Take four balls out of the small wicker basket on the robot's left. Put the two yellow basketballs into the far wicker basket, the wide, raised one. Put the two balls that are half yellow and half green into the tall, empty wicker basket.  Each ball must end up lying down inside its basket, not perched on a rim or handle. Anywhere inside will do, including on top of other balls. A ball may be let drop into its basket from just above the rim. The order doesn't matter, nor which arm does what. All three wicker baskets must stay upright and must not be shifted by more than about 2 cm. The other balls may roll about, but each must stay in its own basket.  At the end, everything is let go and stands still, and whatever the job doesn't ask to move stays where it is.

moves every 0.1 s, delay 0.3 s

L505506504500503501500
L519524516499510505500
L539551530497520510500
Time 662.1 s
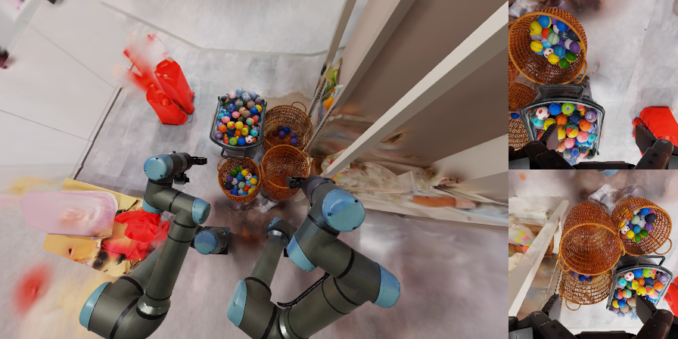C572 R538665293501588548400499504088 L422703328502589546400499507087

L558578537496530516500
L572598533495538520500
L579611521496544522500
L578616506496547523500
L569614490497547523500
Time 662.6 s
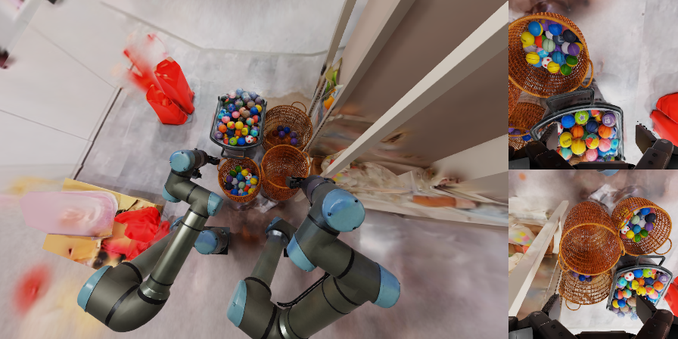C572 R538665293501588548400499504088 L440727339502591542409483539087

L557604478497544522500
L542587473498538519500
L527565475499530515500
L515540482500520509500
L506517492500509504500
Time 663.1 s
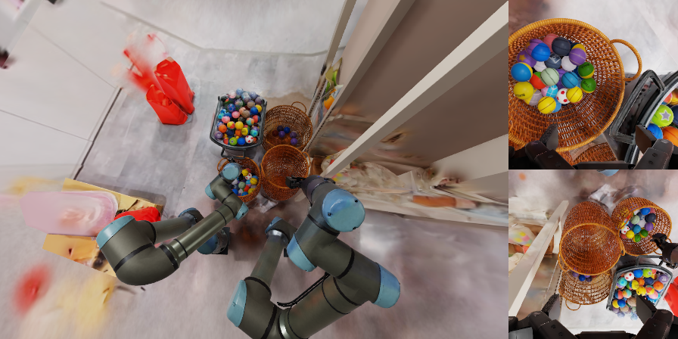C572 R538665293501588548400499504088 L469775335497593537466464587087

L501504498
hold
hold
hold
L501502502
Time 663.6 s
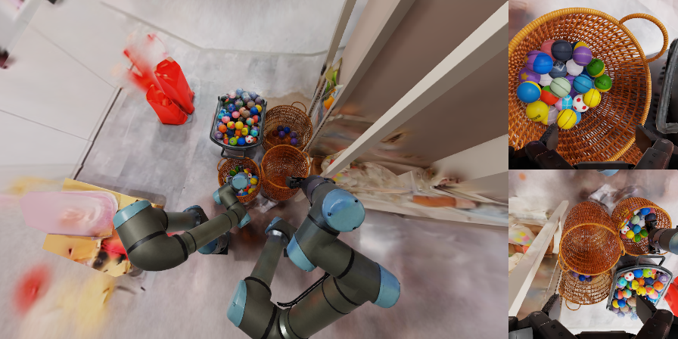C572 R538665293501588548400499504088 L473785331496593538484462591087

L505510508
L509521516499500499500
L512533524498500498500
L512544529497500498500
L510556532498500498500
L506564532498500498500
L499570529498500497500
L494570525498500497500
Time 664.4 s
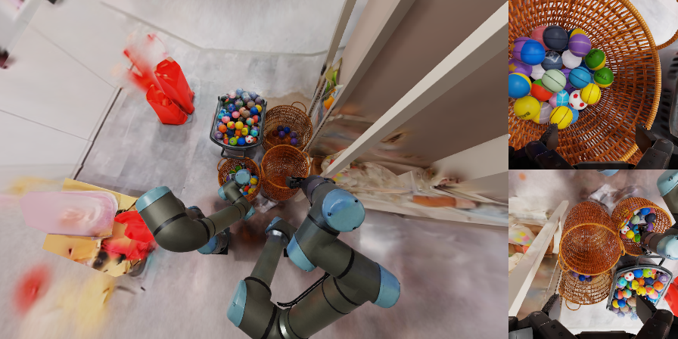C572 R538665293501588548400499504088 L477801341498594535483465592087

L490568519
L489560514499500498500
L489548508
L492530504
L496513501
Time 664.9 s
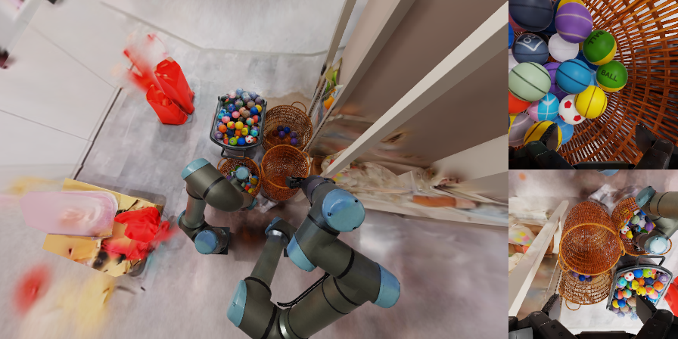C572 R538665293501588548400499504088 L475831352502594533482467593087

L499503501
hold
hold
hold
L502505503500500499482
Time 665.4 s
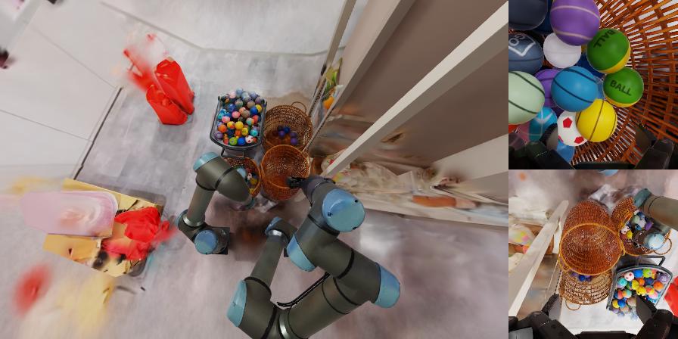C572 R538665293501588548400499504088 L473839353502594533481468593087

L502511505500500499482
L502513506500500500484
L501513505
L500514506
L500516506
L500516506
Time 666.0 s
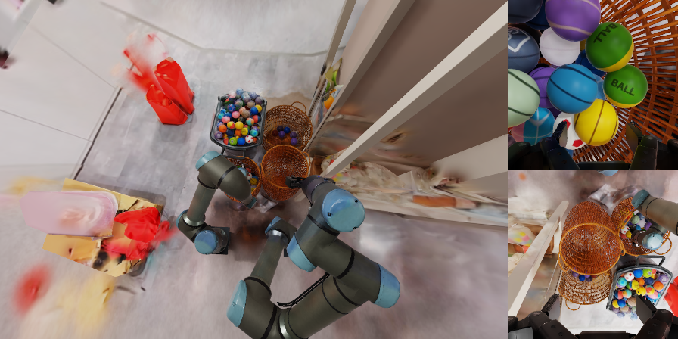C572 R538665293501588548400499504088 L473842354503594533481468593070

L501510503
L500505501500501500460
L500500500500501500460
L500500500499500500460
L500500500499500500460
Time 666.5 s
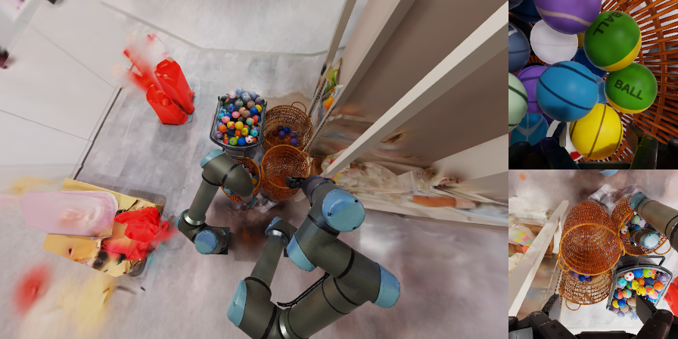C572 R538665293501588548400499504088 L474848356503594533481468593068

L500500499500500500460
L500500499500500500460
hold
hold
hold
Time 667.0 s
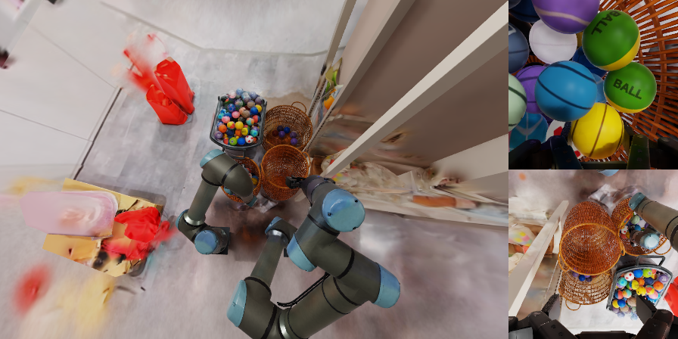C572 R538665293501588548400499504088 L474848356503594533482468593056

hold
L499484495
L499468489
L498447483
L498440481
L496434480
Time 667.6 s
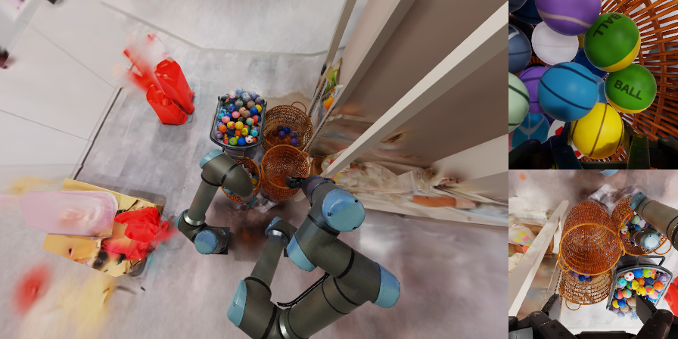C572 R538665293501588548400499504088 L473843355503595532481469593056

L496435480
L497434482
L498434483
L502433489
L504433494
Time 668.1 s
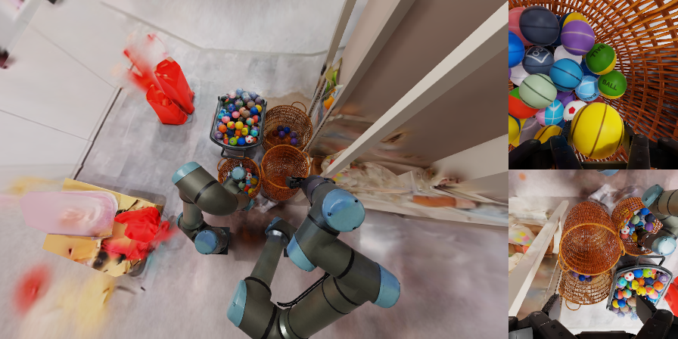C572 R538665293501588548400499504088 L471816346503595532482469593056

L511433504499496498490
L514434510497492496490
L521438520494486493490
L522442525492483492490
L526448533491481492490
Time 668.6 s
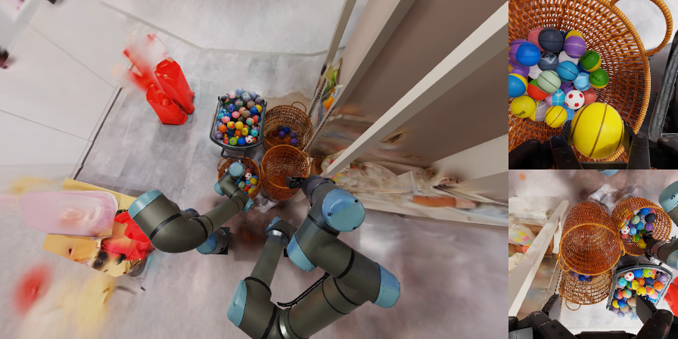C572 R538665293501588548400499504088 L474786344503595530477471593056

L528451536491481492490
L529455539491482493490
L529456539491482492490
L518473524495489495490
L508489511498495498490
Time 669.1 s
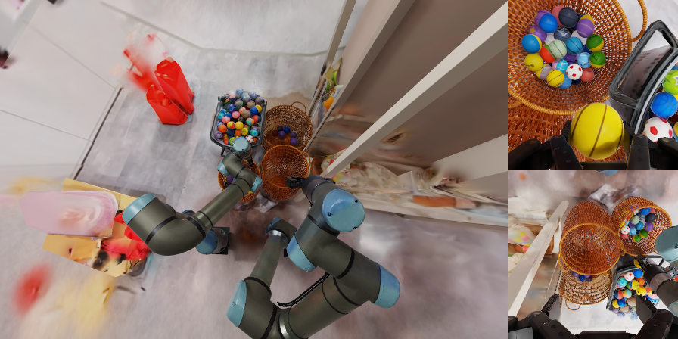C572 R538665293501588548400499504088 L486762358508598519449488585056

hold
hold
hold
hold
L503500504
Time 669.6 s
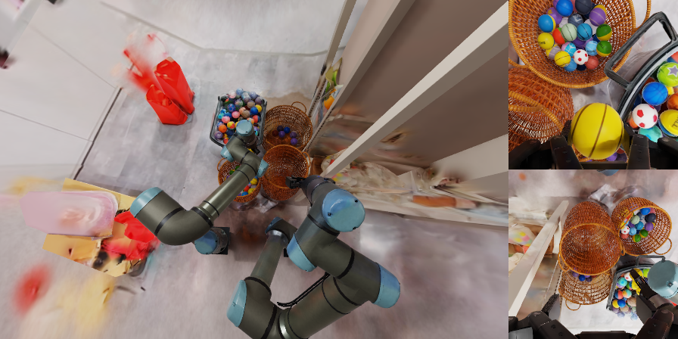C572 R538665293501588548400499504088 L490755365510598515441494580056

L511501514
L522503529500499500490
L533507543
L541513555499498499490
L547520563
L549528568
L550536569499498500490
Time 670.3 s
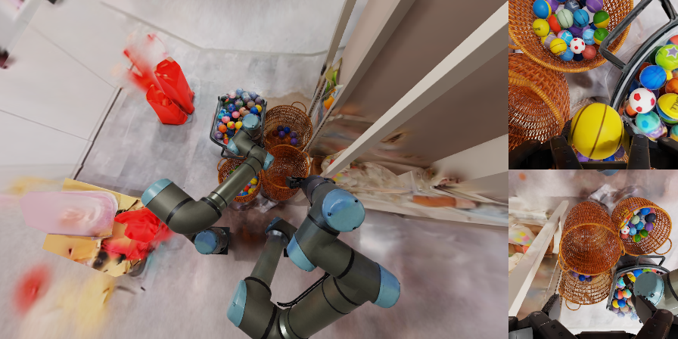C572 R538665293501588548400499504088 L501757378510598515440494580056

L548543567
L545549562
L539551555499499500490
L533550547
L525545538499498499490
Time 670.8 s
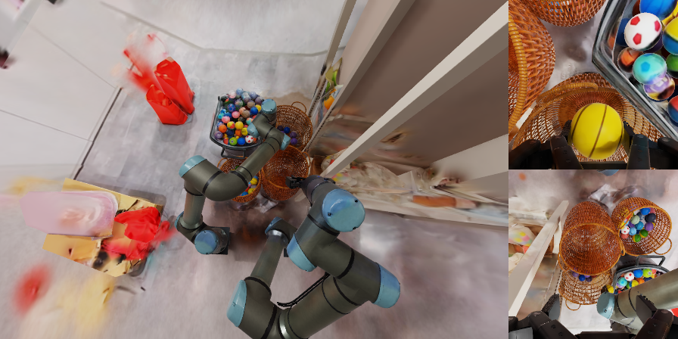C572 R538665293501588548400499504088 L523773408511598514438495578056

L518537527
L510524517
L504511507
L500503502
hold
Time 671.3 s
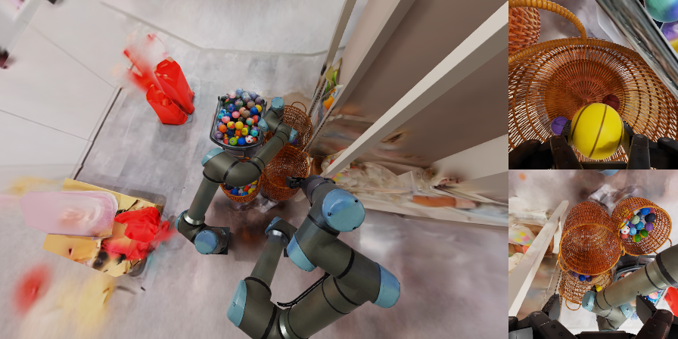C572 R538665293501588548400499504088 L535791424511598514437496577056

hold
hold
L499500501499499501515
L499501501499499501515
L491486489500500500515
L483472476500502499508
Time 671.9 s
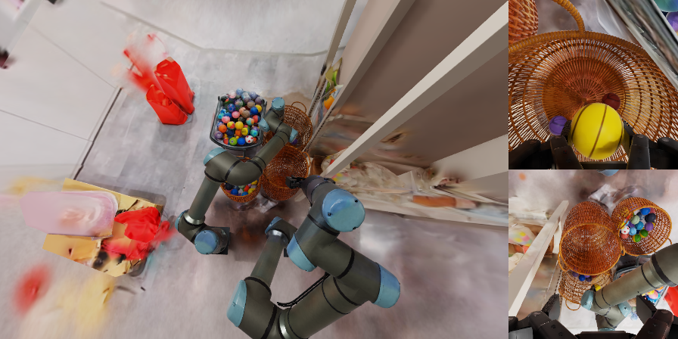C572 R538665293501588548400499504088 L535792425511598513437497577056

L475455465
L474451464500502499500
L473450462500502500500
L473450462500503499500
L474451462500503500500
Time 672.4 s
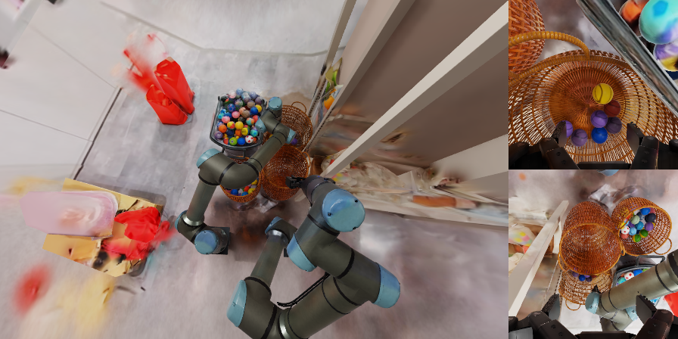C572 R538665293501588548400499504088 L527780415511599513438497578071

L474453462500503499500
L484469476
L493486489
hold
hold
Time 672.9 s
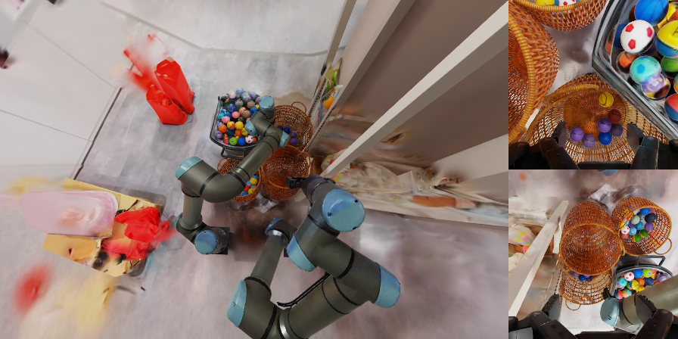C572 R538665293501588548400499504088 L516760399513598512441498581071

hold
L498500498
L492500491500502500500
L482500479499504499500
L472499467499507498500
L465501457499508498500
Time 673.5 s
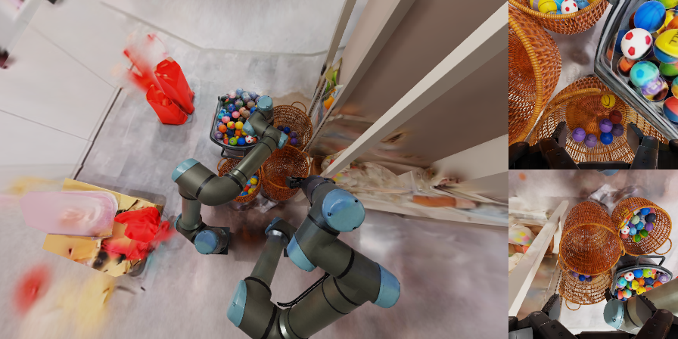C572 R538665293501588548400499504088 L515760398513598512442498581071

L459504448500510498500
L455508441500511498500
L452511435500512497500
L452514432500512497500
L453516431500511496500
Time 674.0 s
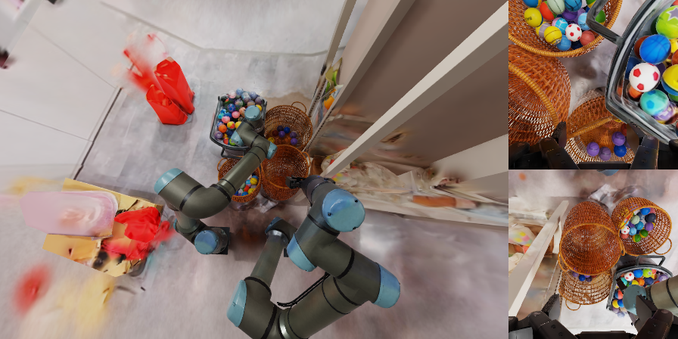C572 R538665293501588548400499504088 L499762378517598509453500588071

L456518433500510497500
L461519438500509497500
L467518447501508498500
L475514459501506498500
L485509475501504498500
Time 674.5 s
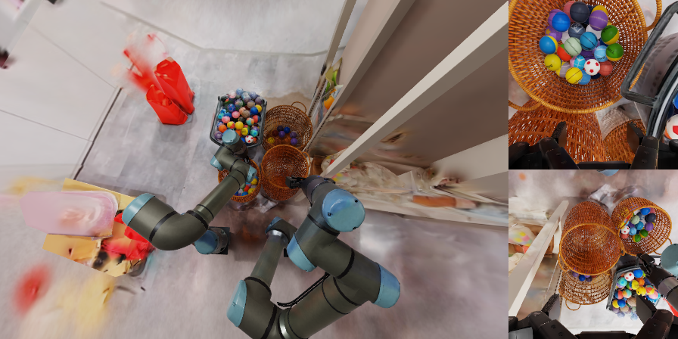C572 R538665293501588548400499504088 L478770348523597505469503595071

L494503489
L499500498
hold
hold
hold
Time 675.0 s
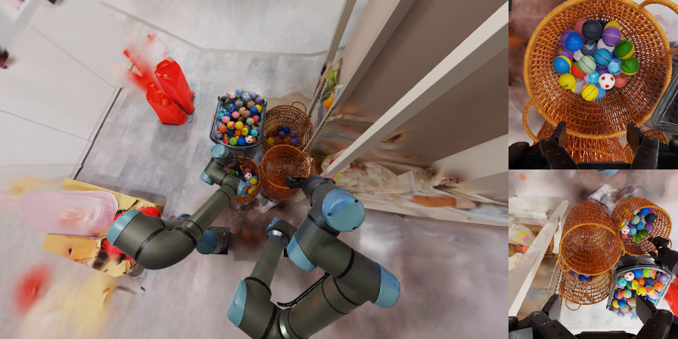C572 R538665293501588548400499504088 L472773337526597504475502597071

L502504502
L508515506500501500500
L515533511500502501500
L522552513500503501500
L526566513500503501500
L527576510500504501500
L526582505500504501500
L522585499500505501500
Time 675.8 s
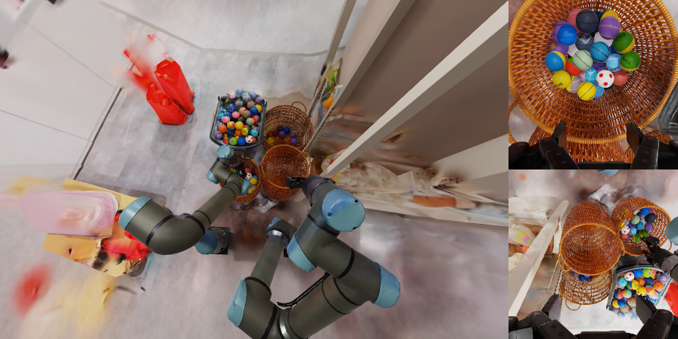C572 R538665293501588548400499504088 L479789341525597504477502597071

L518582493500504500500
L512575489500504501500
L508563486500503501500
L504549487
L502531490500502500500
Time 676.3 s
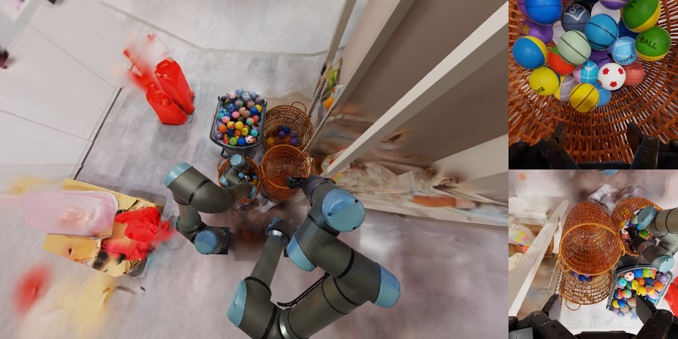C572 R538665293501588548400499504088 L488825341525597503484501599071

L500514495
L500504498
hold
hold
hold
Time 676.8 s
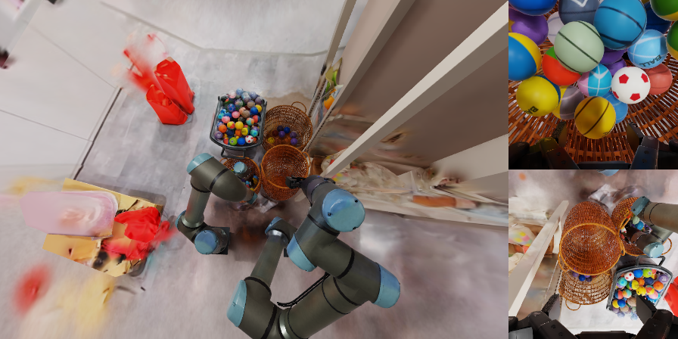C572 R538665293501588548400499504088 L489838338524597503486501599071

L501507499
L501512500500499501500
L501514500
L502513502
L504514501
L505516501
L504516501
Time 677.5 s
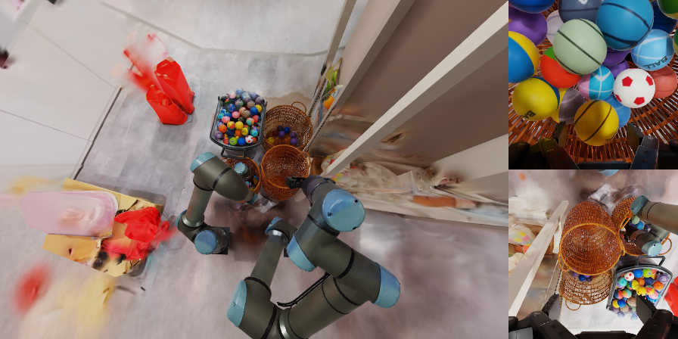C572 R538665293501588548400499504088 L489842337524597503486501599071

L502511501
L501505501500500500460
L501500501500500500460
L501500501500500500460
L501500501500500500460
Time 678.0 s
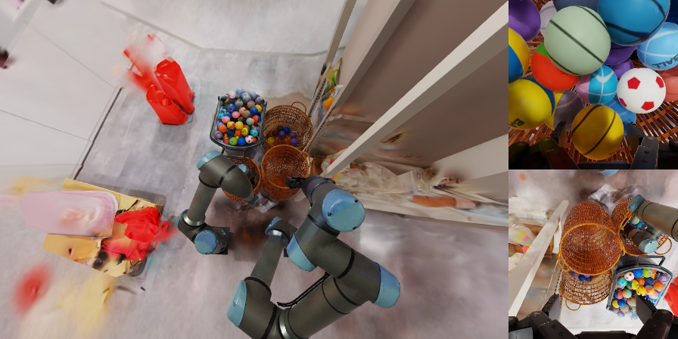C572 R538665293501588548400499504088 L491847338524597503486501599069

L500500501500500500460
L500500501500500500460
hold
hold
hold
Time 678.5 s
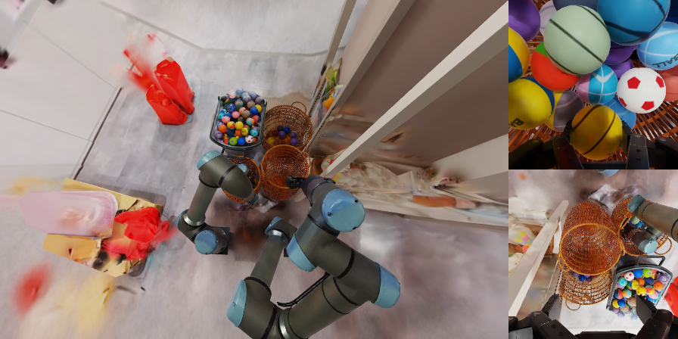C572 R538665293501588548400499504088 L491847338524597502486501599053

hold
L496484500
L492469500
L486449500
L483442501
L480437501
L479437502
L479437502
L479437503
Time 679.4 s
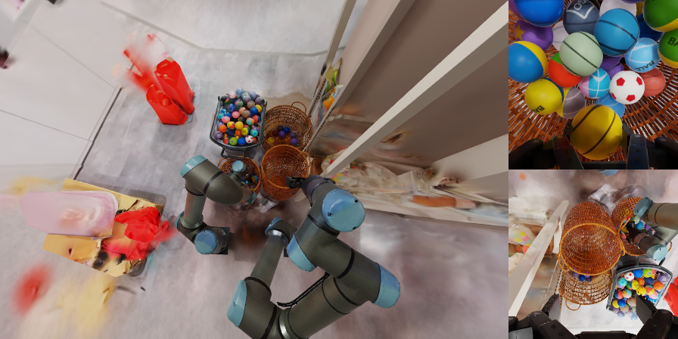C572 R538665293501588548400499504088 L485827338523597502486501599053

L484436507
L488435511
L497436516
L502437519
L511440526
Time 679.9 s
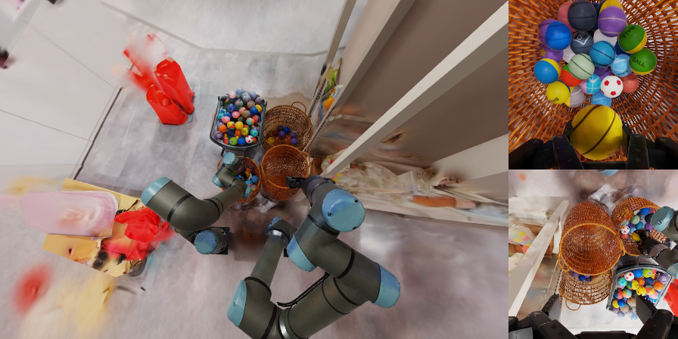C572 R538665293501588548400499504088 L477799339523597502486501599053

L516442529
L524448534
L528452535
L533456537
L534458537
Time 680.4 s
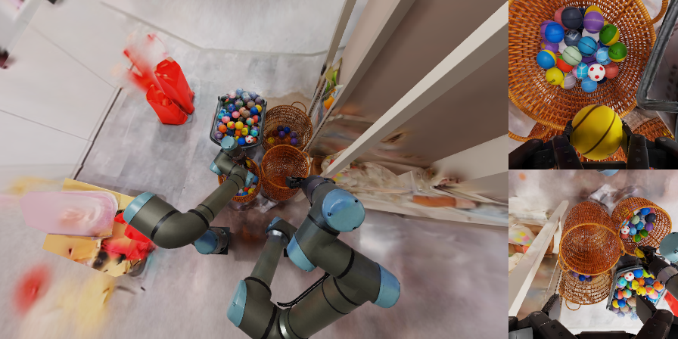C572 R538665293501588548400499504088 L482773350524597502486501599053

L535460538
L534461538
L521476524
L509490510
hold
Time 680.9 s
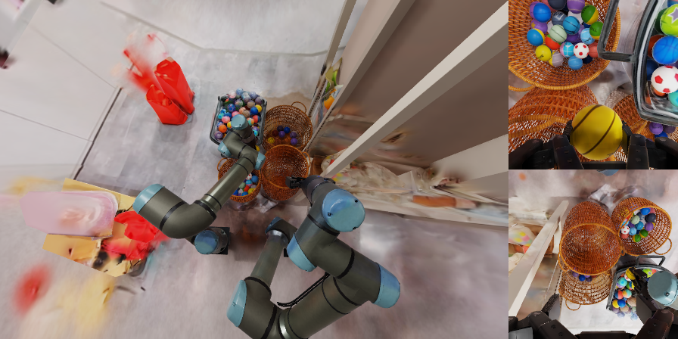C572 R538665293501588548400499504088 L497754367524597502486501599053

hold
hold
L504501505500498500490
L515505518500494501490
L531513536499489503490
L546523552498485504490
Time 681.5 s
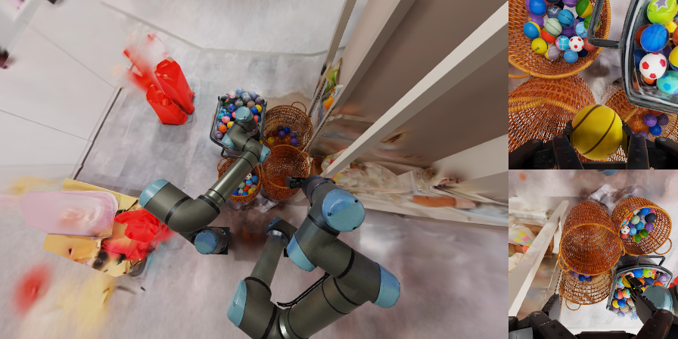C572 R538665293501588548400499504088 L499751370524597502485501599053

L557534561498481505490
L564544565498478505490
L568554563499476505490
L567561557499477505490
L561563548500478505490
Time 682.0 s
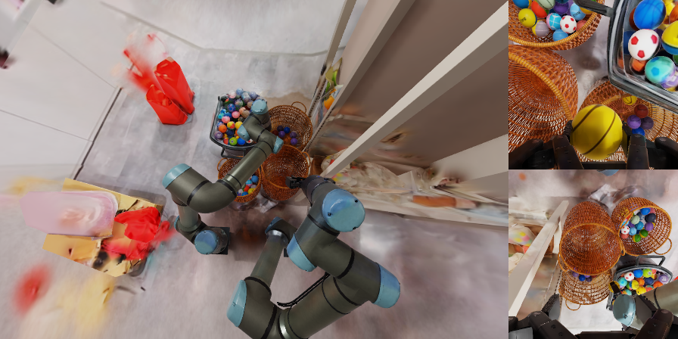C572 R538665293501588548400499504088 L520762392517598506462501592053

L552559538500481504490
L539549527501485502490
L525533515500491501490
L511516506500496501490
L503504501
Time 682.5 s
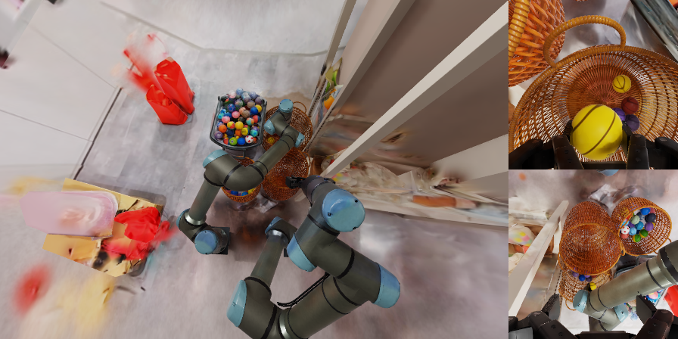C572 R538665293501588548400499504088 L546788412508599510434498575053

hold
hold
hold
L500501500500500500515
L500502500500500500515
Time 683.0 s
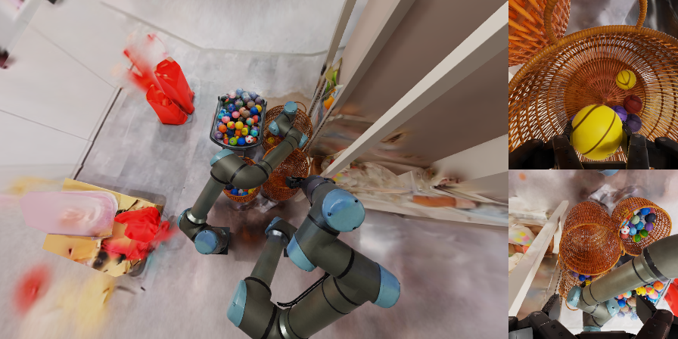C572 R538665293501588548400499504088 L548791414507599510432498573053

L489493494500498500515
L477483488500497501508
L465472482501496501500
L463467482501496501500
L461467480501496501500
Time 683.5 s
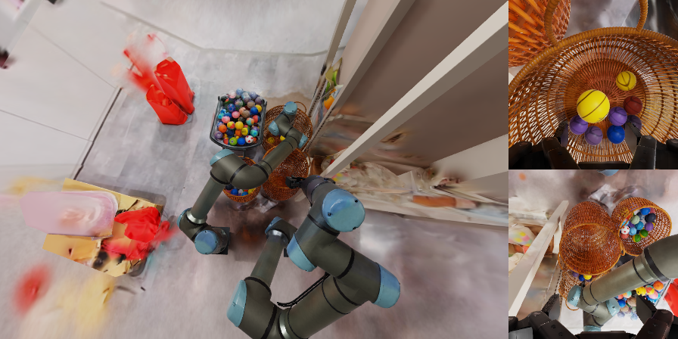C572 R538665293501588548400499504088 L545790412506599510430498572068

L461466480501495501500
L461468480501496501500
L463468481501495501500
L476479489
L489490495
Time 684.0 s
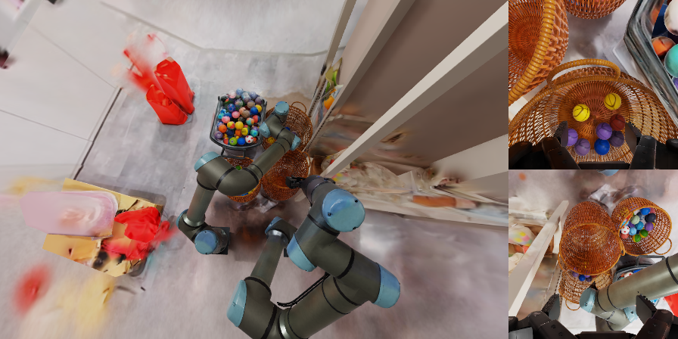C572 R538665293501588548400499504088 L528776403504599511426495567068

L499499501
L499499500
hold
L496498496
L488493486500496501500
